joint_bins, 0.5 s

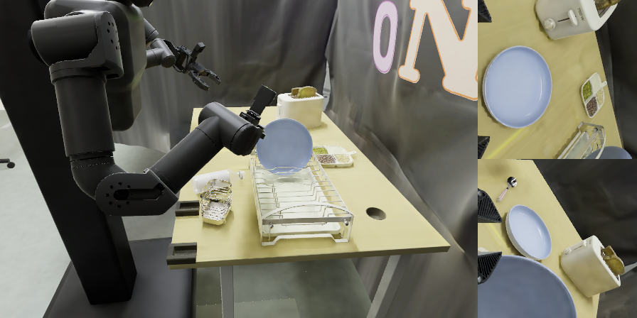R joints -11 -28 19 -124 -49 59 25, 394 45 226, 22 90 -37, 82 -38 -42, 32. L joints 44 33 61 -109 23 23 -70, 271 542 223, 72 -40 -57, -48 -87 1, 108. Camera 269 -828 614, 7 86 -50, 100 -8 0

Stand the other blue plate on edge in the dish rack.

137 128 115 106 113 143 115 76 128 128 128 128 128 128 128 255
